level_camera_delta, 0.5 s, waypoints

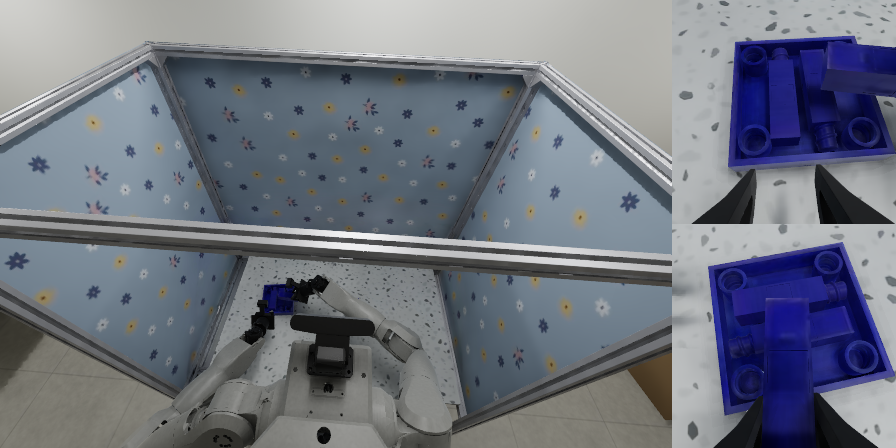R -183 1249 638, -67 73 10, 15 0 99, 30. L -295 1249 548, 2 62 78, 100 0 -2, 36. Camera 1347, 2 74 67, 100 -2 0

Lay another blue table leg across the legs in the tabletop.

R454493528500485501485 L490492472507503500499
